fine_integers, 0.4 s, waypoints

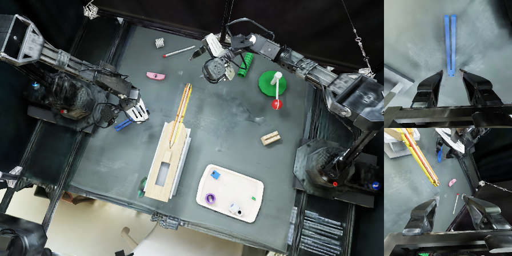R 195 50 178, -21 71 -67, 47 67 57, 61. L 37 232 18, -1 1 -100, 67 75 0, 43. Camera -204 -40 936, 24 7 -97, 26 -97 0
19515,5009,17761,-5160,-25156,-10102,6116,3699,23173,1811,-11167,-29275,-79,4263

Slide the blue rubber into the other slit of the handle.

19927,4938,17263,-5302,-25121,-10025,6220,3698,23183,1396,-11141,-29268,-107,4170
